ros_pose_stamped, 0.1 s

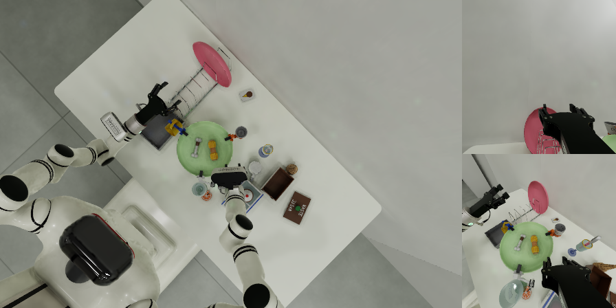R 411 -95 158, 37 37 -85, 73 -68 2, 37. L 447 217 212, 94 -17 29, -18 -98 1, 67. Camera 368 -105 1354, 6 4 -100, 68 -73 1
right_pose: {position: {x: 0.4110, y: -0.0947, z: 0.1582}, orientation: {x: -0.882, y: -0.385, z: -0.252, w: 0.098}}
right_gripper: {position: 0.0372}
left_pose: {position: {x: 0.4468, y: 0.2168, z: 0.2125}, orientation: {x: 0.593, y: -0.049, z: 0.800, w: 0.075}}
left_gripper: {position: 0.0674}

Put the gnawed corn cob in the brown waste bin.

right_pose: {position: {x: 0.4065, y: -0.0690, z: 0.1548}, orientation: {x: -0.877, y: -0.403, z: -0.241, w: 0.103}}
right_gripper: {position: 0.0379}
